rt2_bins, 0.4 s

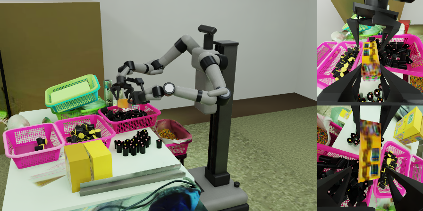R 557 63 212, 9 58 -81, 85 38 36, 83. L 524 139 222, 42 -78 -47, -91 -37 -21, 40. Camera 954 1765 807, -32 -88 -34, -94 34 0

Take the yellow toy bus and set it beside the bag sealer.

0 128 128 128 128 128 128 18 128 129 127 128 128 128 255
